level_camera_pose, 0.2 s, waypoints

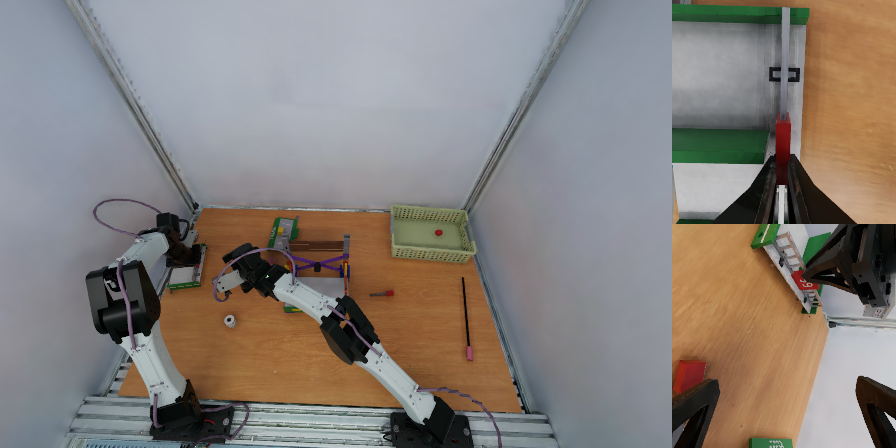R -331 798 471, -70 53 48, -35 -84 42, 91. L -494 845 513, -4 97 26, 99 0 14, 8. Camera 895, 0 77 63, 100 0 0
R417699368430553548465416542091 L376711378496597526599500514008

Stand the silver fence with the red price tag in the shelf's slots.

R417699368430553548465416542092 L376711378496597526599500514030
